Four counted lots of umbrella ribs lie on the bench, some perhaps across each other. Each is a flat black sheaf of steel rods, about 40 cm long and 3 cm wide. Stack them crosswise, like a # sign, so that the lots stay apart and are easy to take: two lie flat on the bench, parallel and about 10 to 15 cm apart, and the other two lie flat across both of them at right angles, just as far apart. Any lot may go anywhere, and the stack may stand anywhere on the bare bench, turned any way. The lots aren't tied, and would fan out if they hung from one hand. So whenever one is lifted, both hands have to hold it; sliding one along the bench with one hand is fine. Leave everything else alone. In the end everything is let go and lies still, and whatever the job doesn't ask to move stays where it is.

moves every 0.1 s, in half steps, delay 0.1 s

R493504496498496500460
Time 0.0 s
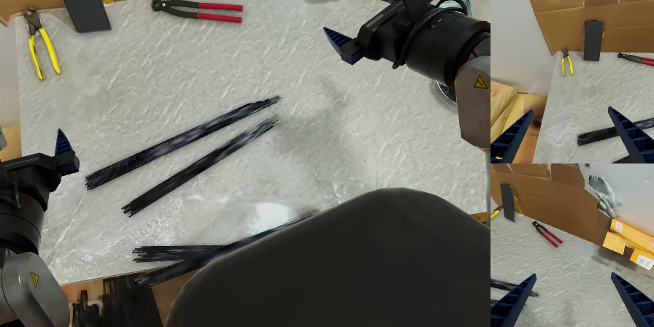C577 R542661352450558564578498562101e593650253 L414663296474558577596504529101e449658193

R485508492497492497460
R476512488495486495471
R469516484493482494490e531476526
R460524480490476491500e536468538
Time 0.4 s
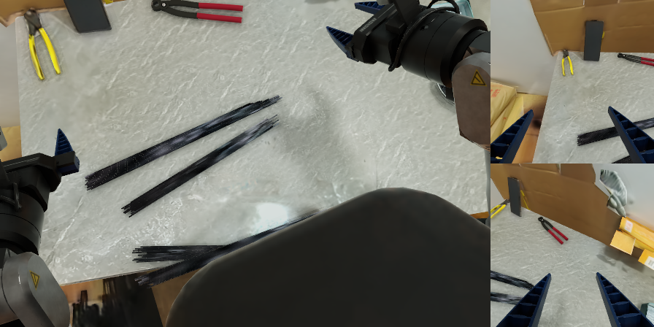C577 R537663350446562558572499569059e595648256 L414663296474558577596504529101e449658193

R455532475489470485500
R447530473489468485500
R445530474489468487500
R445530474491468485500e512464559
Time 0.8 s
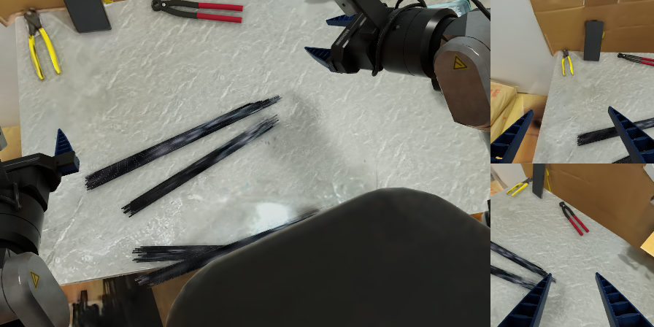C577 R527670344442572539555499584059e598643265 L414663296474558577596504529101e449658193

R445530474491468485500e511458563
R449536473492466482500
R447534473494466482500
R445532474496468485500e476472558
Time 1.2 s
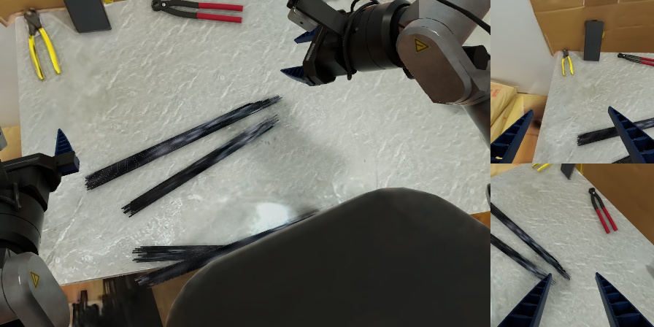C577 R516678338444580521533499594059e596637276 L414663296474558577596504529101e449658193

R445534474496468485500e473466559
R449538473496468483500
R445536474496468483500
R443536474498468483500
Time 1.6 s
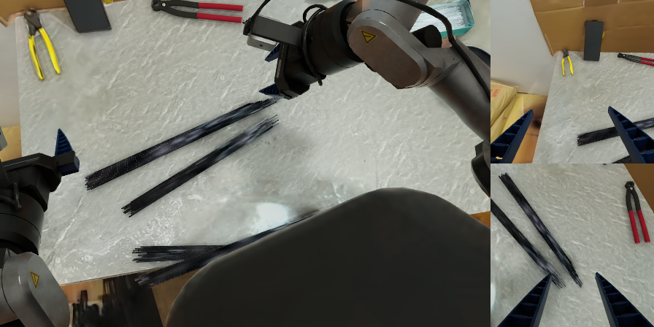C577 R506685333450586507513499599059e590633286 L414663296474558577596504529101e449658193

R443536474500468484500e443474548
R465522483500480490500e473468537
R472524489503480488500
R461536482502474484500
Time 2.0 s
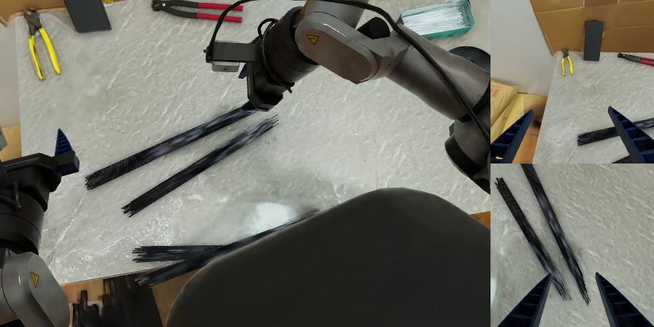C577 R497691328458591498494499600059e579630293 L414663296474558577596504529101e449658193

R464526481500482490500
R465526485502482492500e456482520
R459540482503476486500e439478522
R467530484503480488500
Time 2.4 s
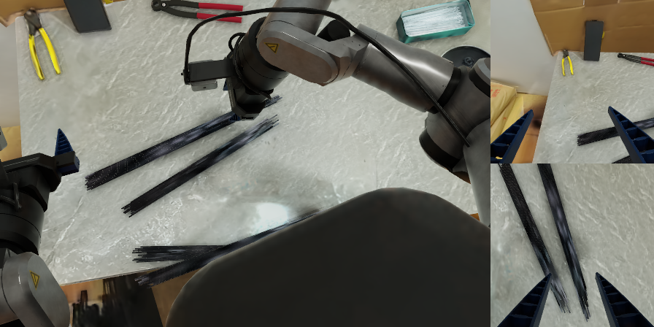C577 R489700323469595493476500597059e568628296 L414663296474558577596504529101e449658193

R466530486502482490500
R468538486502482490500
R465534481502482490500
R481518493503490495500e468486505
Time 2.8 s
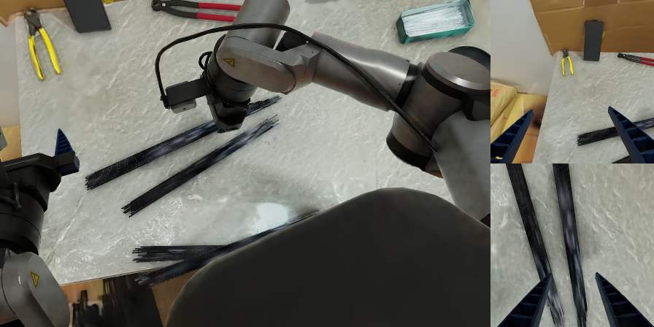C577 R483706321475596491465500594059e558627297 L414663296474558577596504529101e449658193

R487516495503492497500e478486505
R492520500503492495500
R487522495501494496500
R487516495500494498500
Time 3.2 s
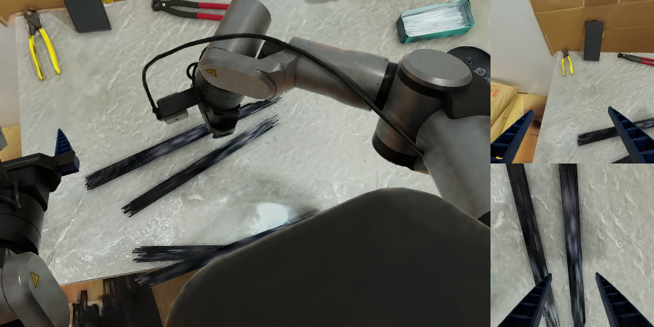C577 R480710319479597491460500592059e552626297 L414663296474558577596504529101e449658193

R493512496
R494510499500498498500
R496510499
R494510499502496499500
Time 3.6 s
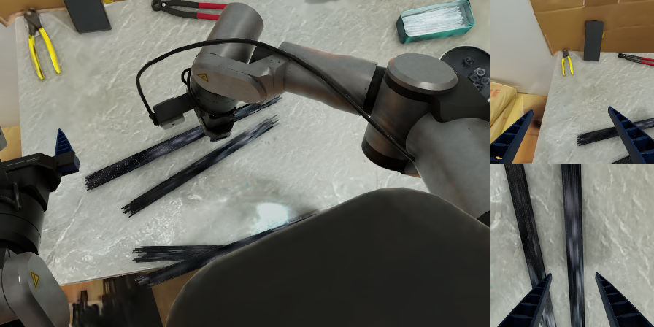C577 R479713318481598490458501591059e548627296 L414663296474558577596504529101e449658193

R496512499
R496512499e491492502
R498506500e495492505
R501500504
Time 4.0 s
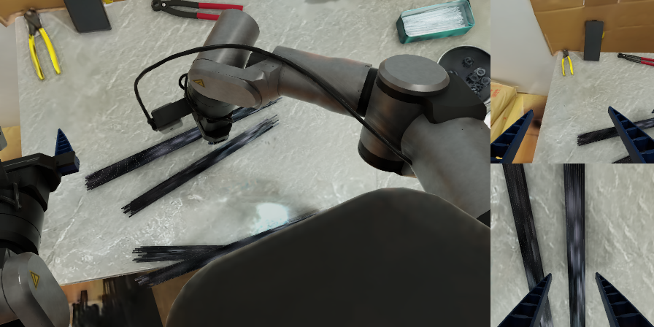C577 R478715318481598490456500590059e546626296 L414663296474558577596504529101e449658193

R501498504
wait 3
R501504504
R500508508
R497508505
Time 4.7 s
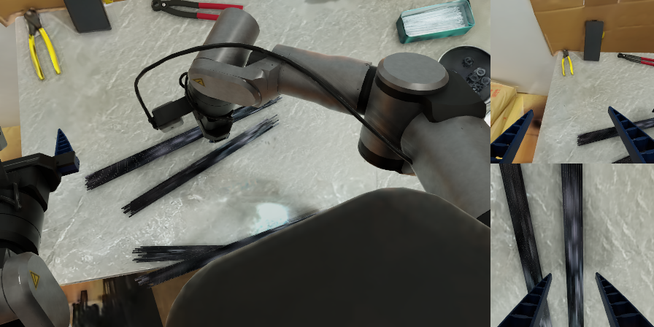C577 R479716319482598491456500590059e546626296 L414663296474558577596504529101e449658193

R494508499
R495510497
R497508497
R499508498
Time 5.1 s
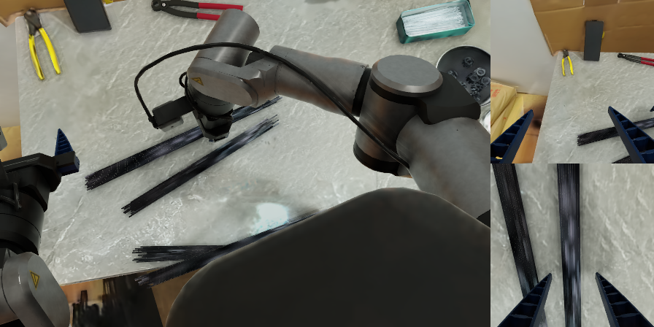C577 R478717320481598491456500590059e545626295 L414663296474558577596504529101e449658193

R499510498
R497512495
R498512493
R499512494
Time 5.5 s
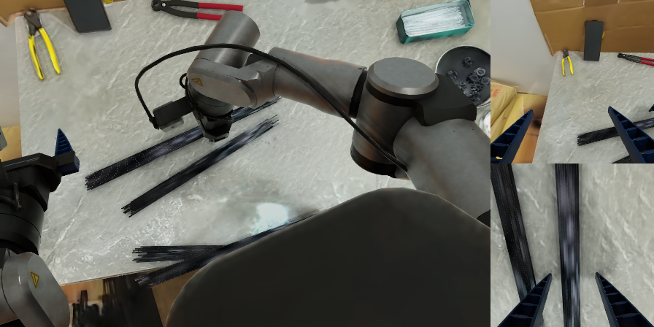C577 R478719320481598491456500590059e544627295 L414663296474558577596504529101e449658193

R499512496
R500500500
R500500500500500500495
R500502500500500500495
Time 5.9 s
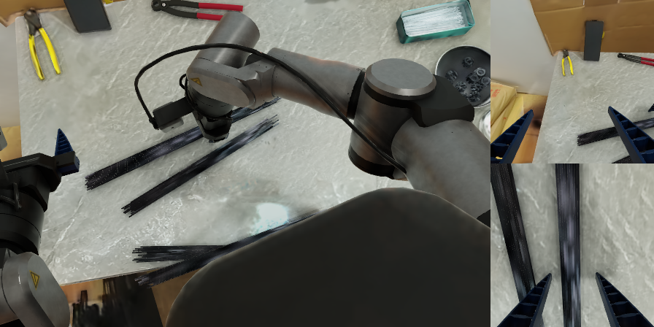C577 R478719320481598491456500590058e543627294 L414663296474558577596504529101e449658193

hold
R500500498
R500498498
hold
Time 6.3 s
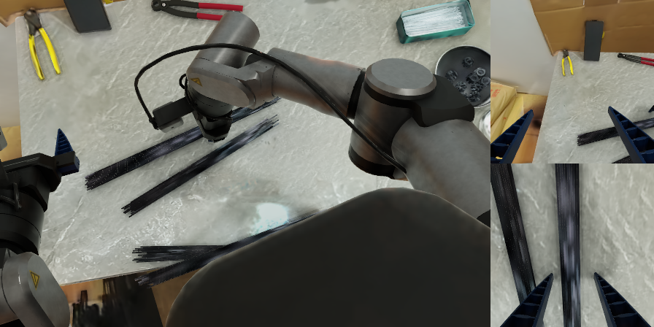C577 R478719320481598491456500590055e543627294 L414663296474558577596504529101e449658193

hold
R502500500500500500460
R502500500500500500460
R500500500500500500475
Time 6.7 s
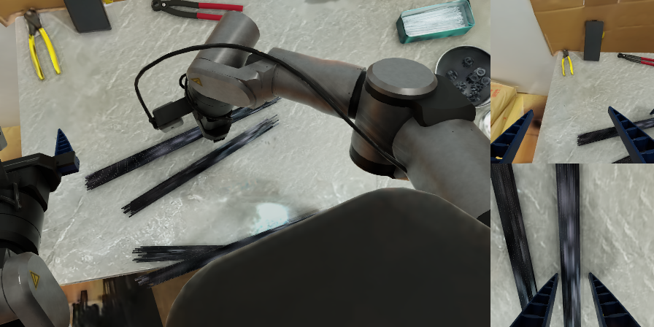C577 R478719320481598491456500590033e543627295 L414663296474558577596504529101e449658193

R500500500500500500491
R500500500500500500491
R500500500500500500491
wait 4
R509500515500506500506
R516498527500510498500
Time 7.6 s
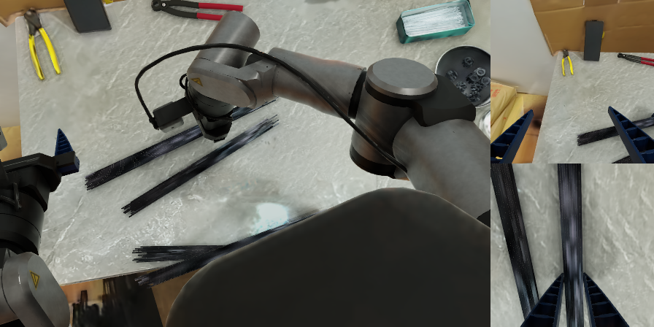C577 R478719320481598491457500590025e544627295 L414663296474558577596504529101e449658193

R532498545500518498500
R544498554500524498500
R532498539500516500500
R534500529500516500500
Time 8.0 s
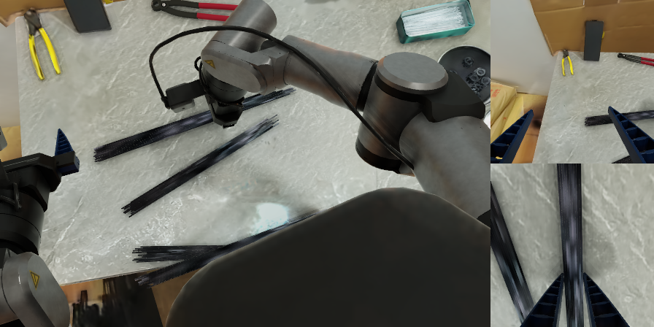C577 R486719329482598494469500595025e547626296 L414663296474558577596504529101e449658193

R545498534500522500500
R551498537500520500500
R553498529500520500500
R558498522500522500500
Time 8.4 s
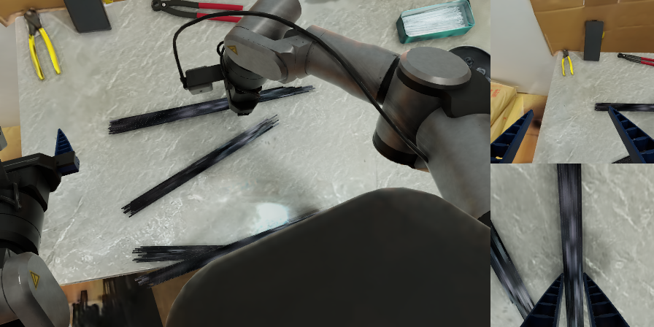C577 R495718335482598496484501599025e555625298 L414663296474558577596504529101e449658193

R557500520502520500500
R558500514502520500500
R566500508500522500500
R560500506500520500500
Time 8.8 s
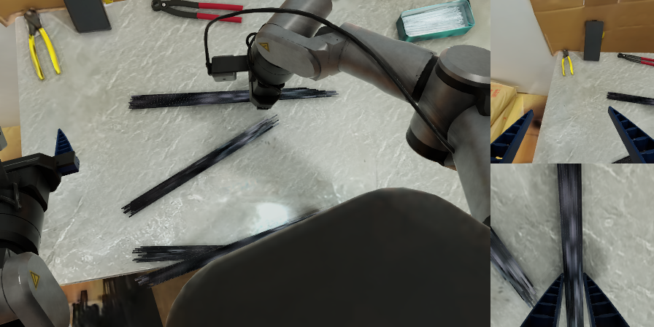C577 R506718338482598500497500600025e565626298 L414663296474558577596504529101e449658193

R560500500500520500500
R565498495500522500500e564508483
R561500496500518500500e556508483
R558502490500520500500
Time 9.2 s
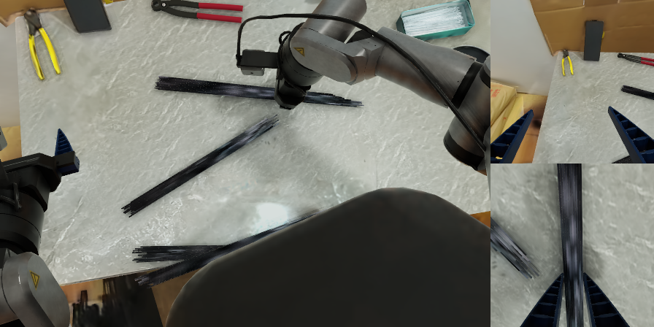C577 R520718338482598503513500599025e577626296 L414663296474558577596504529101e449658193

R563500487500524500500
R552500488500518500500
R551500484500520500500
R557498479500526500500
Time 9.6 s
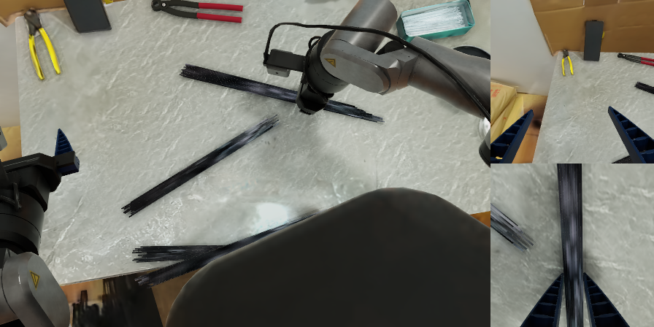C577 R531718336483598505528500596025e588625293 L414663296474558577596504529101e449658193

R547500483500518500500
R537500482500516500500
R533500481500518500500
R533500483500516500500
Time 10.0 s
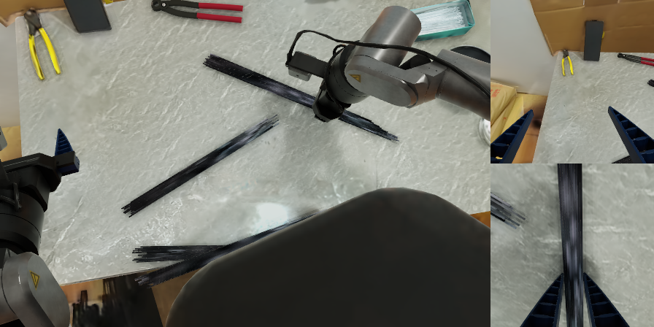C577 R540719332484598508542500591025e597624289 L414663296474558577596504529101e449658193

R523498489500510500500
R519498490500508500500
R515500491500510500500
R512500493500508500500
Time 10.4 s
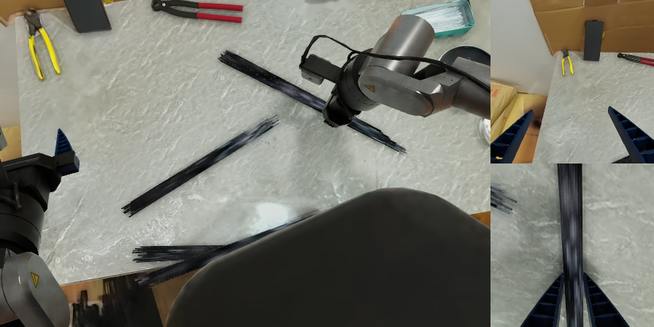C577 R546719329486599509551500586025e601623286 L414663296474558577596504529101e449658193

R510498494500506500500
R510498494500506500500
R509500496500506502500e509506488
R507500496501506502500e509506488
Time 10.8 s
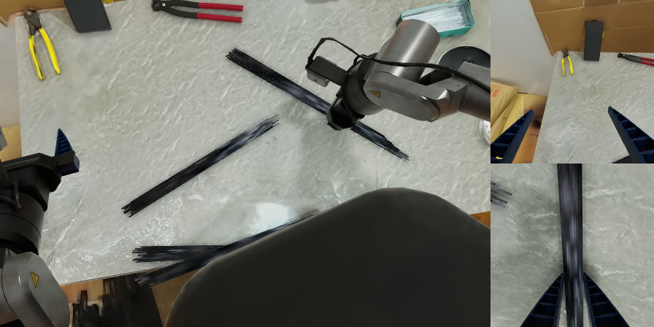C577 R548719328486599509554500584025e603622285 L414663296474558577596504529101e449658193

R506500493500506500500
R501500494
hold
hold
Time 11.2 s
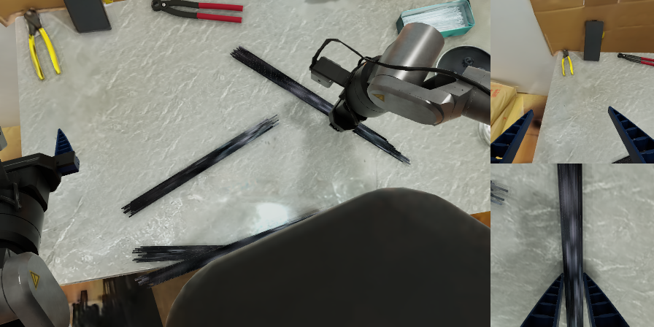C577 R548719327486599510557500582025e604623284 L414663296474558577596504529101e449658193

hold
R500500500500500500521
R500500500500500500521
R500500500500500500513
hold
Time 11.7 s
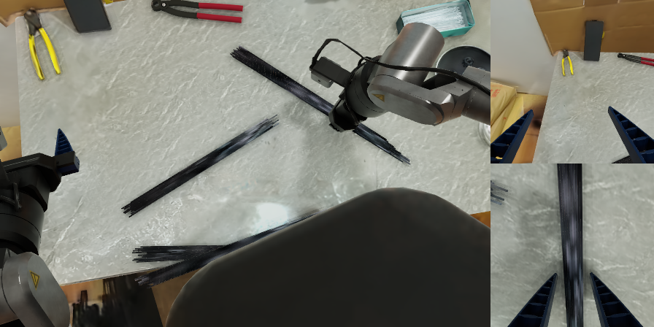C577 R549719327486599510557500582045e604623284 L414663296474558577596504529101e449658193

hold
hold
hold
R496484499500498500513
R491468496500496500513
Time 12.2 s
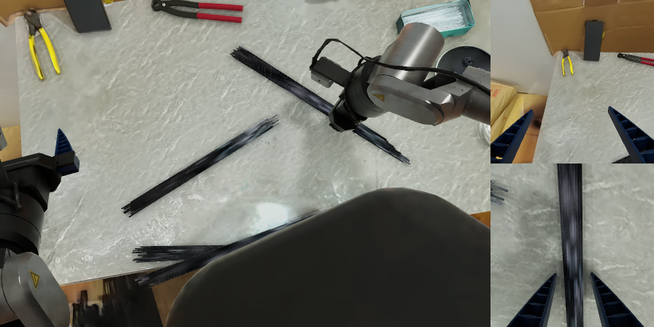C577 R549718326487599509556500583051e604622284 L414663296474558577596504529101e449658193

R471460493501486502507
R455460489501476502500
R440468485501470502500
R432474483501466502500
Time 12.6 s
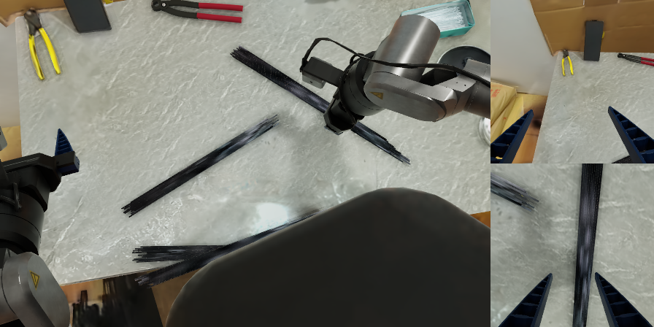C577 R542710324485599508544499590057e603621286 L414663296474558577596504529101e449658193

R450486486500476502500
R448490485500476502500
R437490479500468502500
R450492486500478502500
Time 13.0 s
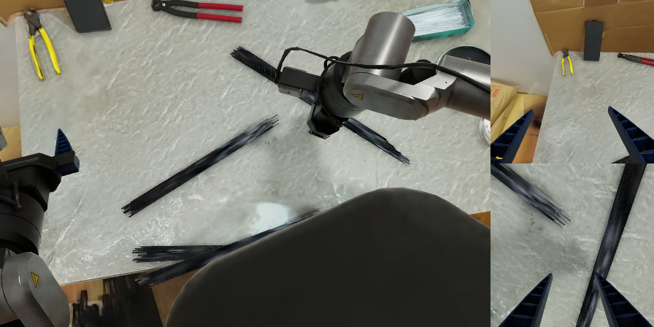C577 R532708321483598505527500596057e599622289 L414663296474558577596504529101e449658193

R450494486500478502500
R439498481500468502500
R452496484500478502500
R454498487500478502500
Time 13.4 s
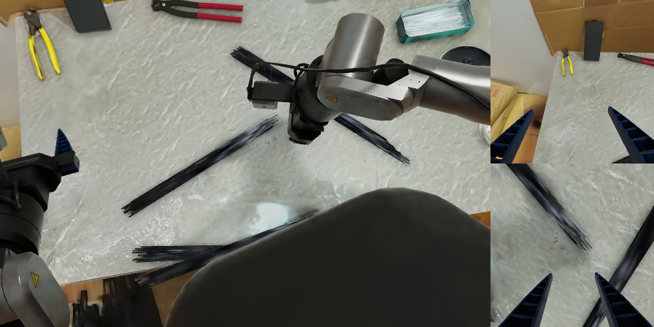C577 R522707318482598502509500600057e592624292 L414663296474558577596504529101e449658193

R439502481500468502500
R450500484500478502500e467494519
R452500484500478502500e464492520
R442504484502468500500
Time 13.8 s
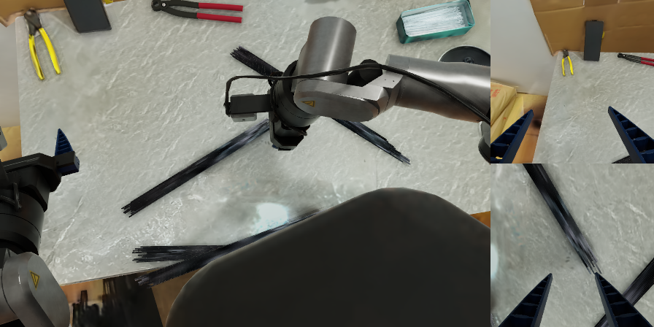C577 R513708315481598498492500600057e585625295 L414663296474558577596504529101e449658193

R452502486500478502500
R454504485500478502500
R443508482500468502500
R451504482500478502500
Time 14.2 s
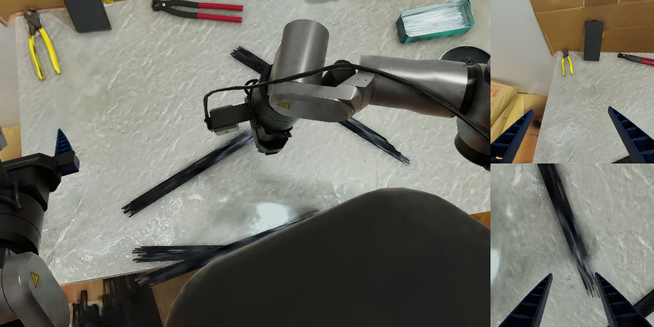C577 R501709311481598494469500595057e576625297 L414663296474558577596504529101e449658193

R460506488500482500500
R458510488500478500500e454492511
R454508485498480501500e454492509
R474504496500488500500
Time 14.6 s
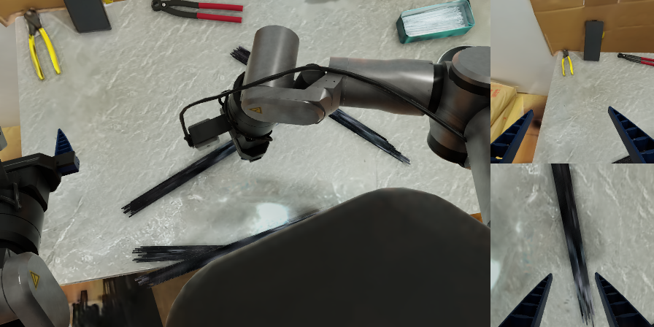C577 R494711309481598491458500591057e568626298 L414663296474558577596504529101e449658193

R479506495500490500500
R477508492500488500500
R476508490500490502500
R482506491500492502500
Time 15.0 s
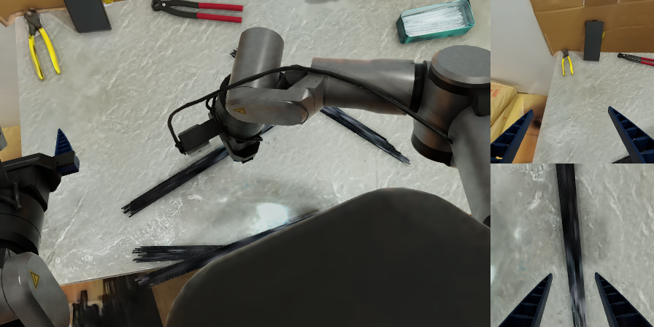C577 R490713308482598490450500587057e563626298 L414663296474558577596504529101e449658193

R489504495
R489504495500496500500
R489506495e487492503
R489508495500494502500e487494503
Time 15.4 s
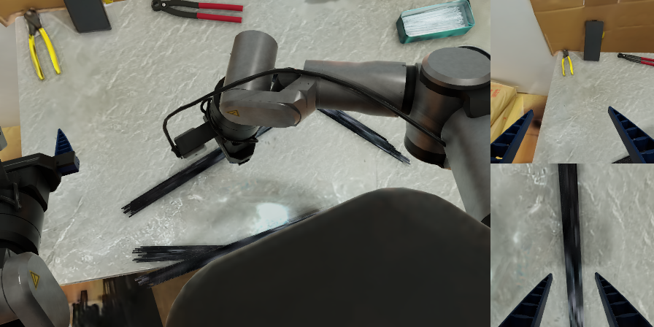C577 R488714307482598489448500585057e560626298 L414663296474558577596504529101e449658193

R492508500
R490508498
R493504496
R495500497
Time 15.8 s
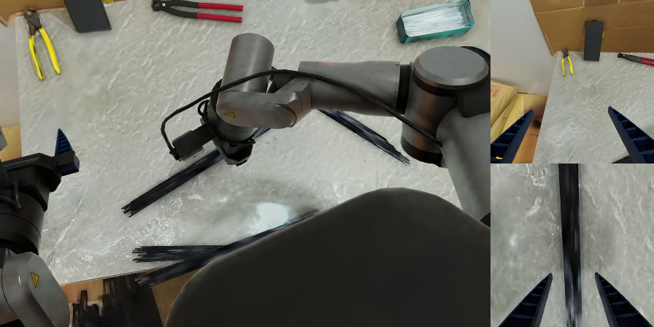C577 R487715307482598489446500584057e559626298 L414663296474558577596504529101e449658193

R497500497
hold
R496498499
R496498499
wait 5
R500506498
R500510498500498500500
R502514499
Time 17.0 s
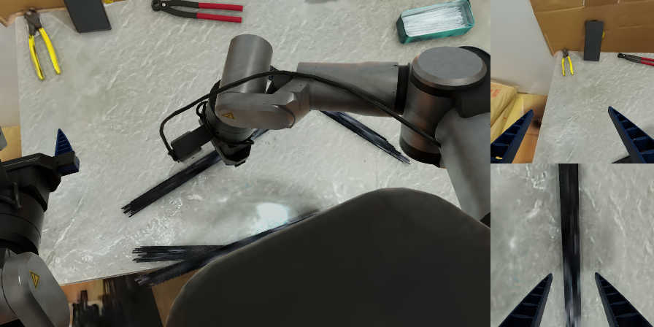C577 R486716306482598489446499584057e558626298 L414663296474558577596504529101e449658193

R502510500
R502510500
R502512500
R502512499
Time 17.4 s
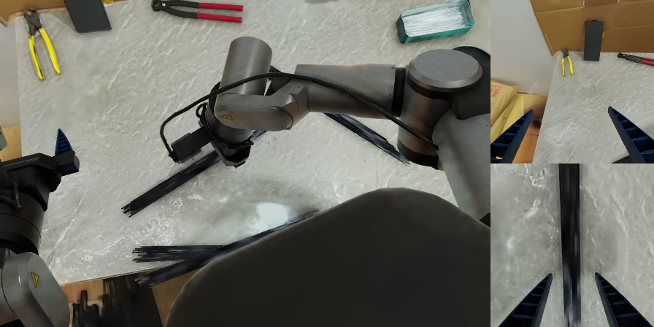C577 R486717306482598489445499584057e558627298 L414663296474558577596504529101e449658193

R504506499500500498460
R504502501500500498460
R502502500500500500471
R502502500500500500490
